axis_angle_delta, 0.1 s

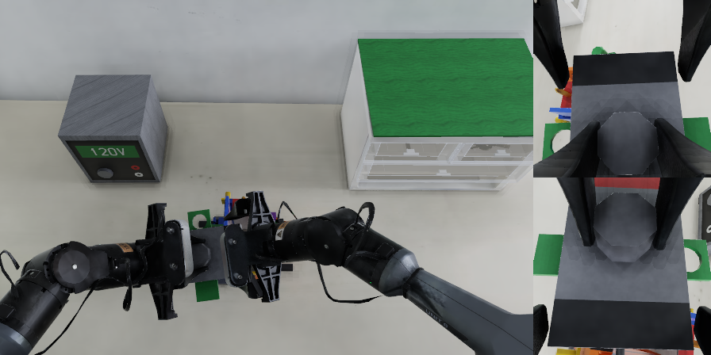R 256 55 202, 19 61 -77, 92 16 36, 99. L 238 114 221, 36 -60 -71, -93 -14 -35, 36. Camera 4 4 865, 51 0 -86, 1 -100 0

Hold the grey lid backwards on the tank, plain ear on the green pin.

right position: 0.2 0.6 -0.5; rotation: 0.52 0.30 -0.80 0.6; gripper: 9.9
left position: 0.0 0.0 0.0; gripper: 0.0
